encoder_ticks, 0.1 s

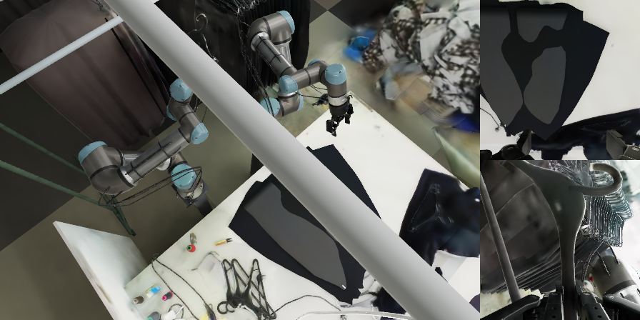R joints 174 -126 116 -139 -62 -254, -212 119 739, -37 81 -46, 31 58 76, 16. L joints 73 -125 111 -103 -81 -15, 379 365 617, 48 2 -88, 0 100 2, 88. Camera 495 -356 1743, -26 23 -94, 67 75 0
4025,615,3366,472,1338,-844,16,2876,622,3314,876,1127,1879,88

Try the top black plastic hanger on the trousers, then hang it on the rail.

4151,668,3343,357,1249,-784,0,2876,622,3314,876,1127,1879,88
